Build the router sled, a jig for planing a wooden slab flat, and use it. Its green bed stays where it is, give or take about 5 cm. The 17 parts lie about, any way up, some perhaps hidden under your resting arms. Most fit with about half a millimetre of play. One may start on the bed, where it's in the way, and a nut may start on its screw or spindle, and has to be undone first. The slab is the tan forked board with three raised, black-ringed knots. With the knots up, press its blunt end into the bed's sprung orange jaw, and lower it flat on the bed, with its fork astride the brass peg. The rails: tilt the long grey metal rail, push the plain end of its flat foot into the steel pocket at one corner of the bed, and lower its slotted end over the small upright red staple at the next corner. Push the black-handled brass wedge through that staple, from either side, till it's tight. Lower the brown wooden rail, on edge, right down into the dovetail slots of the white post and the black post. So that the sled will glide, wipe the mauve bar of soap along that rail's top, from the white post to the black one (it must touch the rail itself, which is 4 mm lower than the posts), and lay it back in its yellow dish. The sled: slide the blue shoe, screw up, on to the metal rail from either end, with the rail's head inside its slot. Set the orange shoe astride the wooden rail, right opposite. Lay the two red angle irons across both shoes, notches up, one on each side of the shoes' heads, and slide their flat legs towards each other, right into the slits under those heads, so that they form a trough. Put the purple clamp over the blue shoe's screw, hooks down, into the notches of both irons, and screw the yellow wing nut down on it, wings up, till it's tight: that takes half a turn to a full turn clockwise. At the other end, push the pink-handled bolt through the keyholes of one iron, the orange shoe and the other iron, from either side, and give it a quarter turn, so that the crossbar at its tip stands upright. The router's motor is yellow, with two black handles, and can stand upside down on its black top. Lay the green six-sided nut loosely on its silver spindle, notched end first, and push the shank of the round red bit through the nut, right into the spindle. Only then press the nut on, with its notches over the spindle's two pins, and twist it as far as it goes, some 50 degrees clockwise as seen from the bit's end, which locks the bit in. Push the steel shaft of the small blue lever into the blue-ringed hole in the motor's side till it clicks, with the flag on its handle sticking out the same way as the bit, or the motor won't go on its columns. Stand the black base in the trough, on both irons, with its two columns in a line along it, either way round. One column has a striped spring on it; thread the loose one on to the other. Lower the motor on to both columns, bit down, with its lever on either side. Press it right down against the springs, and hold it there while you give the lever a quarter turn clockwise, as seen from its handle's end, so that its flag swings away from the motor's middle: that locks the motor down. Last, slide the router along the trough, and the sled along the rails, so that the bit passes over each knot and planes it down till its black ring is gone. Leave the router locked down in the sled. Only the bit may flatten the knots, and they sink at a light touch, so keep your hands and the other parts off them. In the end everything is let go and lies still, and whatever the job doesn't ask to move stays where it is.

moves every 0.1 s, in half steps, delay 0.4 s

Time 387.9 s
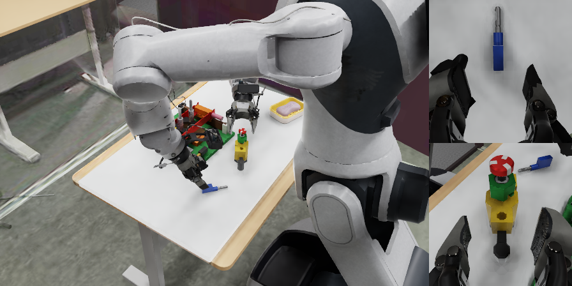C539 R522699503493525403400500507069e565614552 L493707458549587512525499403055e468584408

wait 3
R502512486 L502518501500500500483
R501522473 L504534501500500500483
R500518475 L504528499500500500489
R497510479 L504522501
R495508480 L503522503
R496506482 L505516503
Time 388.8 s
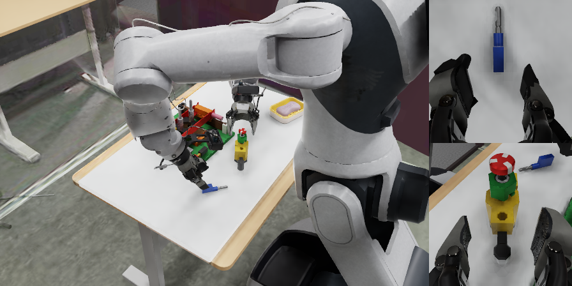C539 R523701502494525403400501507069e565615551 L493709458549587512525499403045e468586409

R496504484e509510498 L505512503
R495504486e510510501 L505512505
R493500488 L505514503
R497502489 L505512503
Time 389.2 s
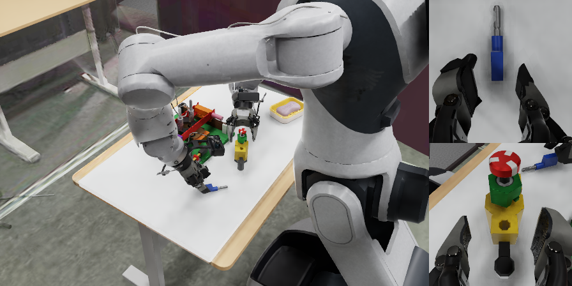C539 R523703498494525403400501507069e565618549 L494713458549587512525499403039e469590411

R497502487 L505512503
R498502485 L505512503
R497500487 L503510503
R498498493498502501460 L499504502500502500461
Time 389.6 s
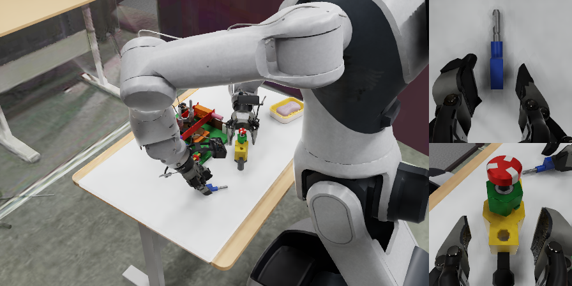C539 R522704495494525403400501507069e566619548 L496716459549586512525499403039e470592412

R497498497499502502460 L498502501500500500461
R498498499500500500460 L498500501499500502474
R498500501500500500460 L498500499499500502487
R498500501500500500460 L498500499500500500487
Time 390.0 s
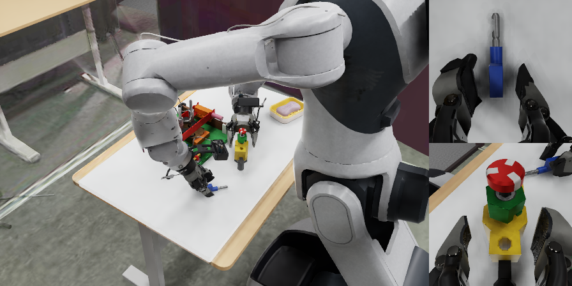C539 R522705493494525403400501507064e566620548 L497718459549586512525499403032e470593413

R498500499500500500460 L498500499500500500487
L496502499
L496502499
hold
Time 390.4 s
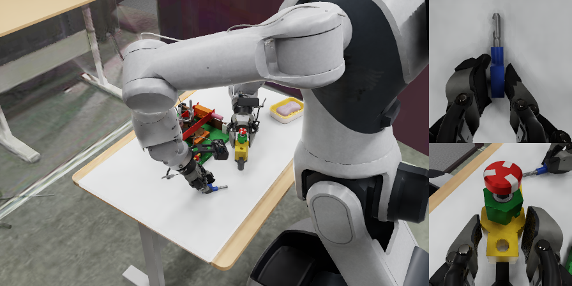C539 R522705493493525403400501507045e566620548 L497718459549587512525499403013e470593413

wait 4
R500468500501500502490 L499470502
R498438501503498503490 L499440502
R482420514509494515490 L493410527509502513490
R472422521518490525490 L486400546516502525490
R470426521521488530490 L488390561520504526490
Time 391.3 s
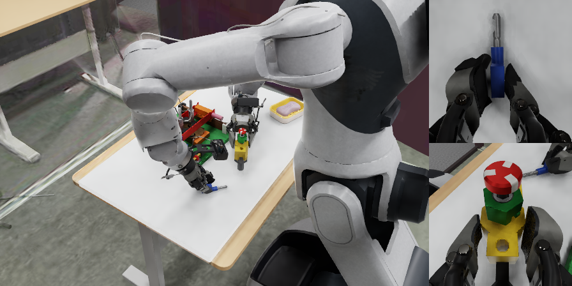C539 R523704493494526404400501507045e566618549 L497717459549587511525499403013e470592412

R470426521521486530490e512418542 L488390561520504526490e499442448
R470430519523486529490e516424535 L486390560521504528490e503452449
R468428519521488530490 L488390561521504528490
R468428519521488530490 L489390559520504528490
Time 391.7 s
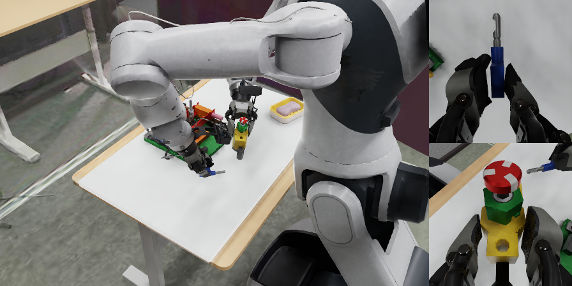C539 R520692495496535406400490500045e565603559 L494701464538591516523507403013e468580406

R470430519521488530490 L489390559520504528490
R471428517521486530490 L487396559521504528490
R471430517523486531490 L486400560521506530490e505476487
R479452511513492520490 L499436543513504520490e501492496
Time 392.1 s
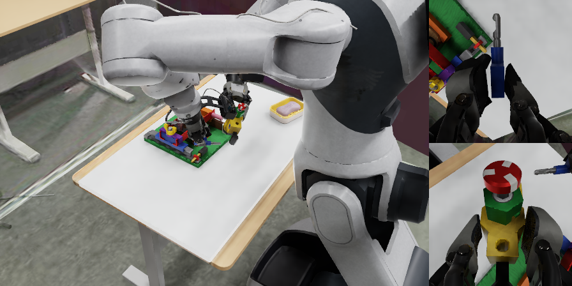C539 R516680498497549413405472487045e567588565 L491681475520594527518524404013e468570398

R489476501502498507490 L514472526508502508490
R498494499 L517494513
L518496511502502501490
L513496512503502503490
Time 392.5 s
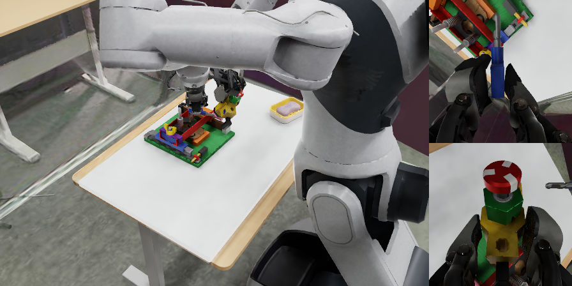C539 R511669502494561421414458473045e570575568 L488662485501592538509538408013e469563395

L513496512
L514498510
L509496506
L506498502
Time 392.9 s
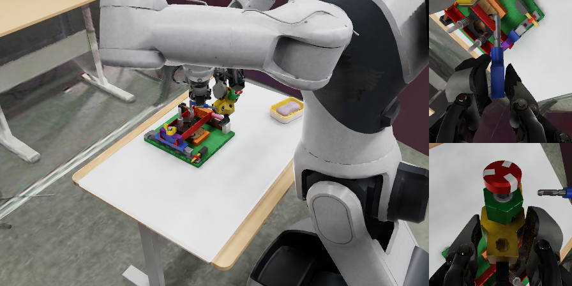C539 R510668502494562422414457472045e570573568 L490660489498591541507541409013e469563397

L504498501
L504498501
L504498501
L504498501
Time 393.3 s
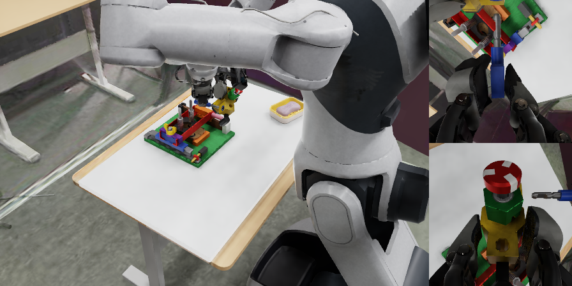C539 R510667502494562421414456472045e570573568 L491660490498591541506541409013e468563399

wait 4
L504502501
L509504504
L510504503
L506502502
hold
hold
hold
L502502501
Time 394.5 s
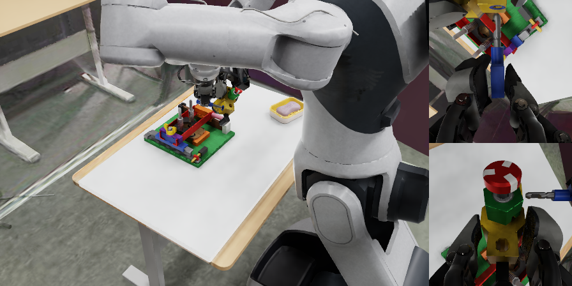C539 R510667502494562421414456473045e570573568 L493660490498591542506542409013e468564400

L506504502498500501490
L508506502
L507504504
L508506502
L509506504
L512506503
L500500500
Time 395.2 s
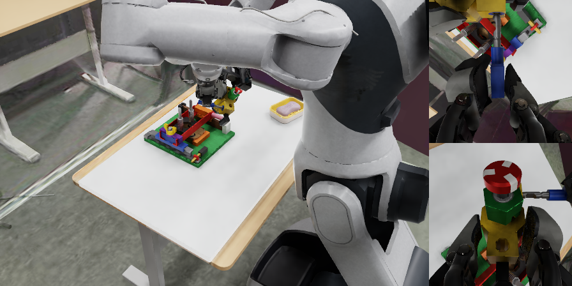C539 R510667502494562421414456473045e570573568 L494661491498591541506541409013e468564402

L500500500
hold
hold
hold
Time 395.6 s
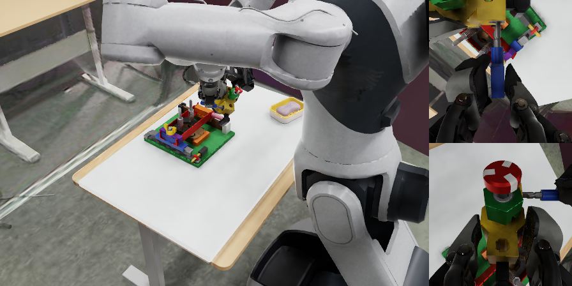C539 R510667502494562421414456473045e570573568 L496662491498591541506541409013e468565403

hold
L502504501498498493490
L502506499493498488490
L500504500494500490490
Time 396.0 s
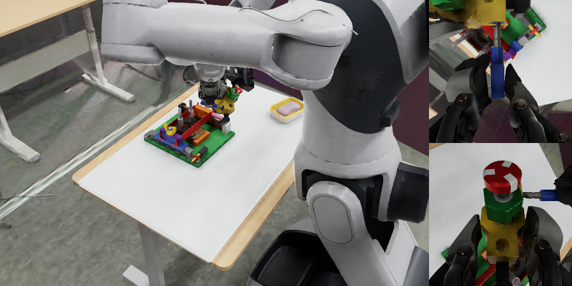C539 R510667502494561421414456473045e570573568 L496662491498591541506541409013e468565403

L499504502
L499502502
L501500502
L502498501
L502496499
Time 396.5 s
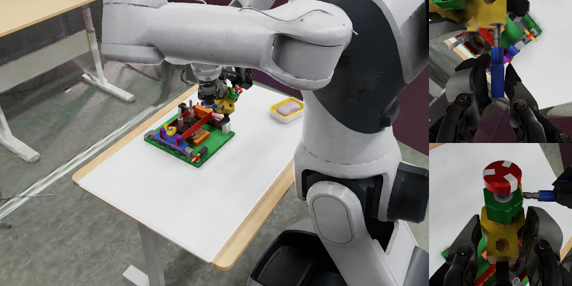C539 R510667502494562421414456473045e570573568 L496663492503592538509538408013e468565404

L502498499
L502500499
hold
hold
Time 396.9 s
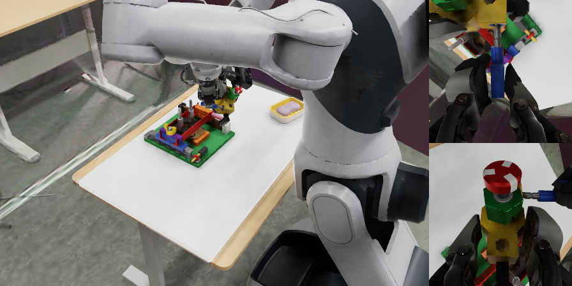C539 R510667502494562421414456473045e570573568 L496663492503593538509537408013e468565404

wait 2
L506502502
L510504503
L510504503
L512506503
L514506504
L514506504
L510504503
L512504503
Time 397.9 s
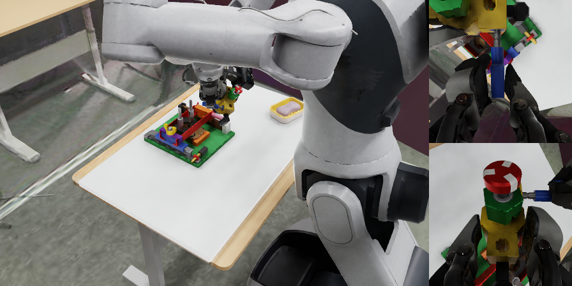C539 R510667502494562421414456473045e570573568 L497663492503592538509538408013e468565405

L500500500
L500500500
hold
hold
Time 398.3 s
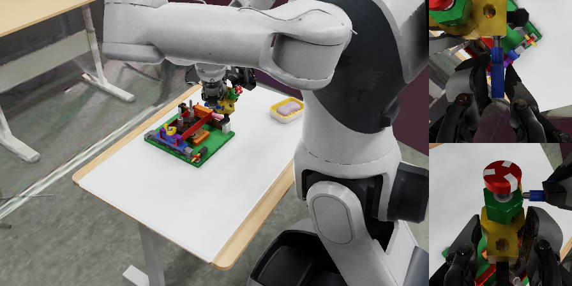C539 R510667502494562422414457472045e570573568 L499664493502593538509538408013e468566406

hold
L502502501
L504504499500498500490
L504504501
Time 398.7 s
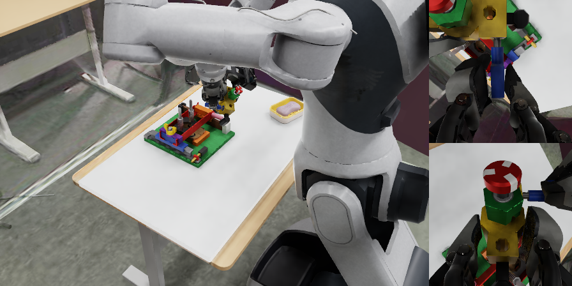C539 R510667502494562422414457473045e570573568 L499664493503592538509538408013e468566406

L503502503
L501500502
L502498501
hold
L502498499
L501500498
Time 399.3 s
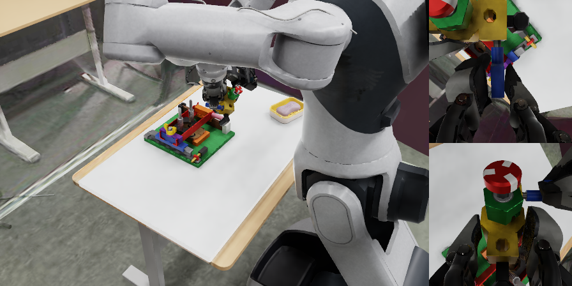C539 R510667502494562422414456473045e570573568 L499664493502592538510538408013e468566407

L500500500
hold
hold
hold
hold
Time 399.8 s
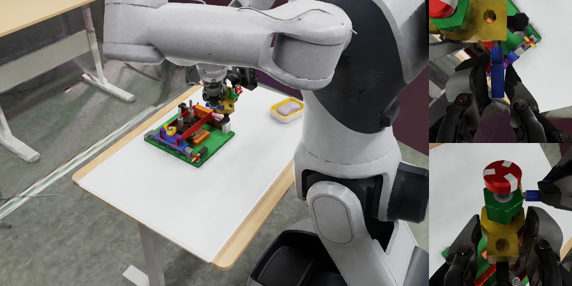C539 R510667502494562421414456473045e570573568 L499664493502592538510538408013e468566407

L504502501
L507504504
L509504504
L500500500
L500500500
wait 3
L502502501
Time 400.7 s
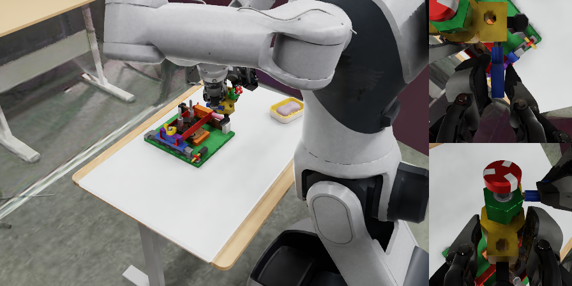C539 R510667502494562422414457472045e570573568 L500665493502593538509538408013e468567407

L504504501
L503502503
L503502503
L504500501
L506498500
L504500499
L505502497
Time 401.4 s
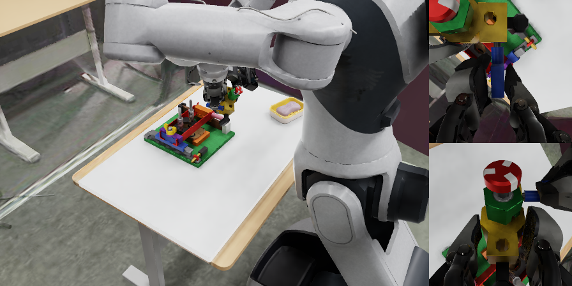C539 R510667502494562422414457472045e570573568 L500665493502593538509538408013e468567407

L504500499
L504500501
hold
hold
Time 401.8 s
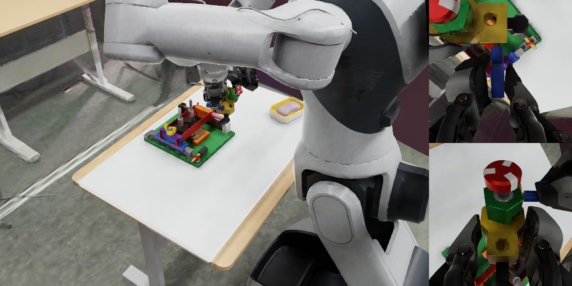C539 R510667502494562422414457472045e570573568 L500665493502593538510538408013e468567408

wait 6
L506502502
L508502502
L508504502
L508504502
L506502502
L506502502
L504502501
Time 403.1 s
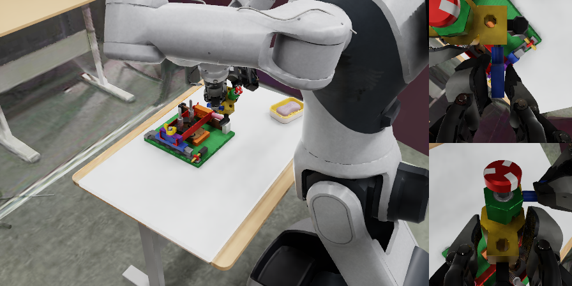C539 R510667502494562422414457472045e570573568 L500665493502593538509538408013e468567408

L504502501
L504500501
L504500499
L504500501
L504500501
L502500501
L500500500499500502490
L500500500499500502525
L502500501500500500525
L500500500500500500520
R506512508 L498500499500500500505
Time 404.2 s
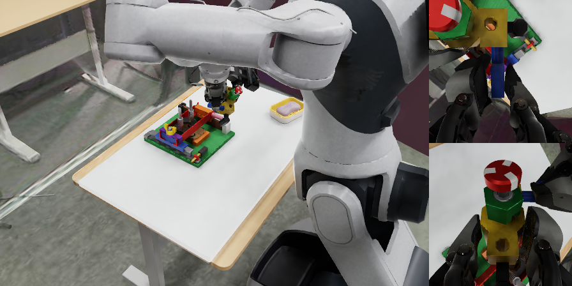C539 R510667502494562422414457472045e570573568 L501665493502593538510538408013e468567409

R507510506
R505508505
R505508505
R504512516512502511490 L496474493500498500536
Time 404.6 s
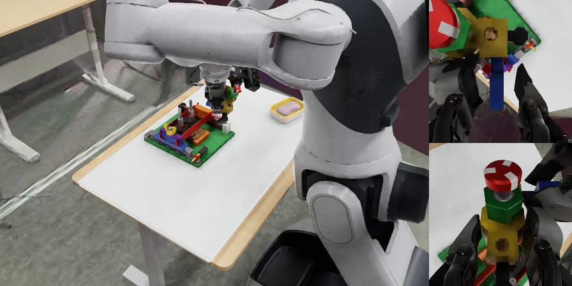C539 R509666501493561421415455473045e570573568 L501666493502593538509537408036e468567409

R506516526521502524490 L496446482501496498536
R506512531521504530490 L499456510502490484525
R506512533519506532490 L501482537501484471507
R506512533517506531490 L497498549500480469500
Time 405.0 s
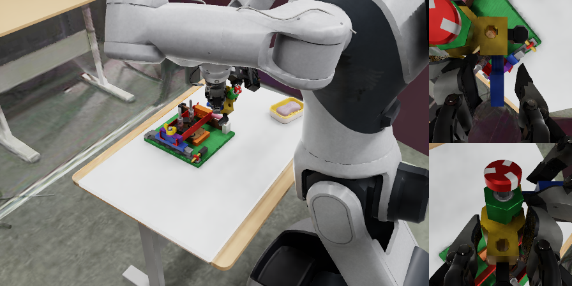C539 R509667502492562422415454472045e571573568 L501665493502593537509537408042e468567408

R506512533515506531490 L499500549498480468500
R506512533514506535490 L501500550498480467500
R506514531512506534490e555522521 L499500549500478467500e497536518
R508516531508504533490e553530518 L502502548500480469500e500540516
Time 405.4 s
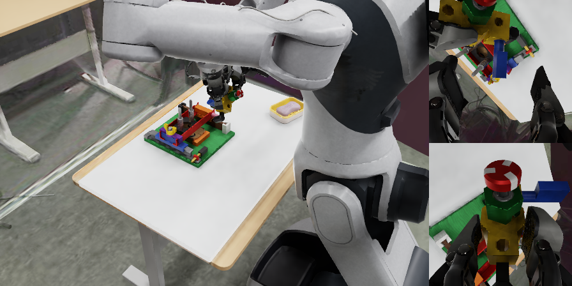C539 R509669507475569432427441467045e579570572 L502659496512592538522535409072e468565406

R506514531505504535490 L504504549500480467500
R506516533503504534490 L504502549498480467500
R509518529502504533490 L500502548498480467500
R508520531502502533490 L502502548500482469500
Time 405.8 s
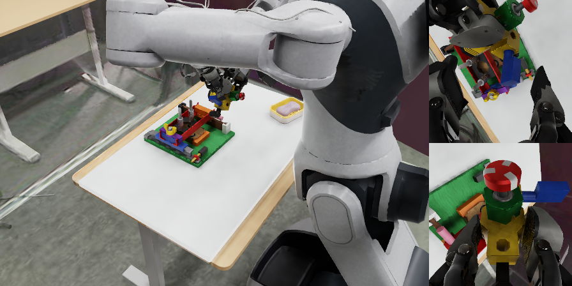C539 R509671513456566439443427462045e588572575 L502658506528587541543527414072e467570410

R511520530501500529490 L500504541499484473500
R508518525501500521490 L503502530499488479500
R507518522499500520490 L500502515500494492500
R505514522498498522490
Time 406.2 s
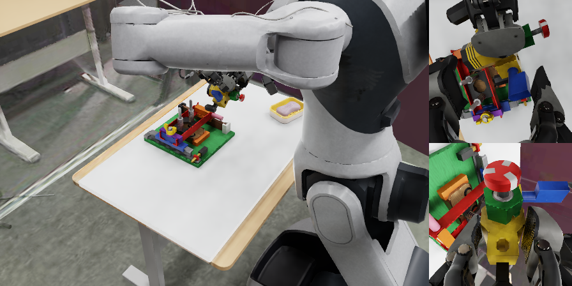C539 R508672518439552440465415461045e595578577 L503658516542579545559514421072e468576414

R505516522501498521490
R504512516501498511490
R503512511500498508490
R501508513498496514490
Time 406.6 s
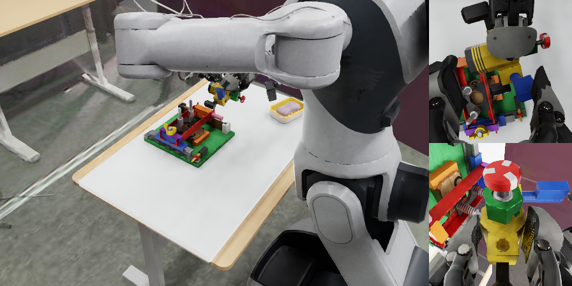C539 R509673522432539439482409461045e597584577 L504659520547574548566507425072e468580417

R502512515500496516490e511534497
R504512516500496515490e514536495
R503508513499500510490
R502508509528492528490
